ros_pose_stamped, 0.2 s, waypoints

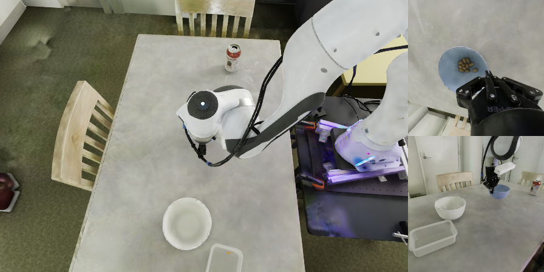R 572 30 89, 1 -20 -98, 0 98 -20, 4. Camera 540 395 852, 4 -45 -89, -100 -7 0
pose: {position: {x: 0.5717, y: 0.0301, z: 0.0892}, orientation: {x: -0.002, y: 0.995, z: -0.102, w: 0.005}}
gripper: {position: 0.0038}

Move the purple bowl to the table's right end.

pose: {position: {x: 0.5615, y: 0.0260, z: 0.1049}, orientation: {x: -0.002, y: 0.994, z: -0.105, w: -0.002}}
gripper: {position: 0.0001}
